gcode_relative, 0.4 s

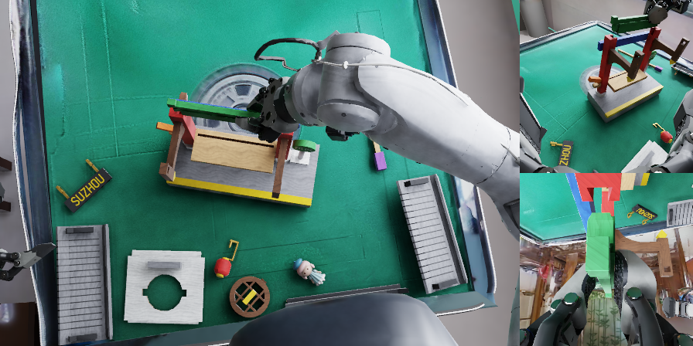R 455 15 292, 14 48 -87, -96 29 0, 17. L 348 353 332, 61 -79 -3, -78 -61 16, 120. Camera 216 33 1147, 17 -2 -98, -13 -99 0

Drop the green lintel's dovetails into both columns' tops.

T1 G91 G1 X0.0 Y-0.3 Z-2.7 A0.0 B0.0 C0.0 S0.0
T2 G91 G1 X0.1 Y0.1 Z-0.2 A0.0 B0.0 C0.0 S120.6
